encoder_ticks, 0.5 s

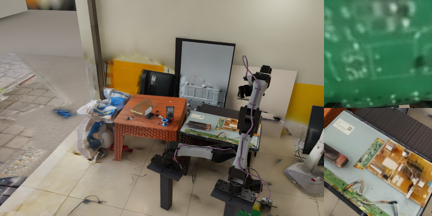R joints 4 99 125 -75 -29 -29, 392 -93 351, 54 52 -67, 69 -72 0, 89. L joints -62 185 128 -34 -2 114, 226 -206 -339, 3 3 -100, -8 100 2, 47. Camera -1042 -399 1039, 74 45 -49, 52 -85 0
2091,3171,3467,1193,1723,1717,89,1345,4155,3510,1660,2025,3345,47

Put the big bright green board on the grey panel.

2091,3171,3467,1193,1723,1717,90,1346,4146,3507,1663,2025,3346,47
